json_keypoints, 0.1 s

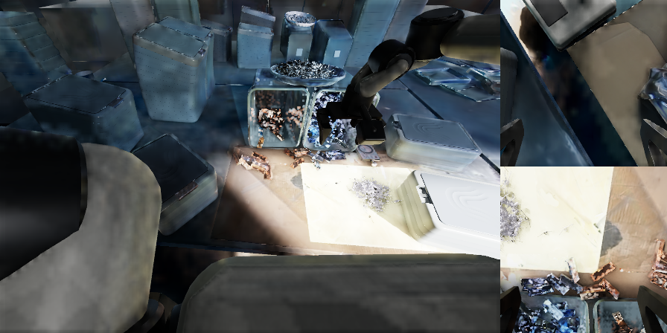R 442 -170 220, 0 0 -100, 2 100 0, 89. L 194 480 301, -21 -31 -93, -82 58 0, 89. Base. Camera 64 61 531, 68 0 -73, -1 -100 -1
{"right": {"points": [441.8, -170.2, 340.3, 441.1, -224.9, 220.4, 442.9, -115.9, 220.2]}, "left": {"points": [219.1, 516.5, 412.7, 149.1, 511.2, 301.1, 238.5, 448.4, 301.5]}, "base": [0.0, 0.0, 0.000]}

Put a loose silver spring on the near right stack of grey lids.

{"right": {"points": [441.7, -170.2, 340.4, 441.0, -224.9, 220.5, 442.8, -115.9, 220.3]}, "left": {"points": [219.0, 516.6, 412.9, 149.2, 511.2, 301.2, 238.6, 448.4, 301.7]}, "base": [9.7, 0.0, 0.000]}
